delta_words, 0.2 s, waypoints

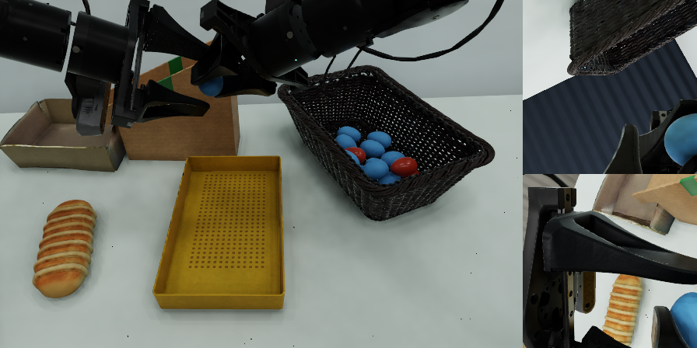R -59 202 388, -79 55 29, 62 69 37, 26. L -75 200 383, 86 45 23, 0 -45 89, 65. Camera 416, -2 66 75, 100 2 0

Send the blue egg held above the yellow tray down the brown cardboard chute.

R right 0 tipaway 0 close 11 L right 7 down 6 away 5 tipaway 0 close 1
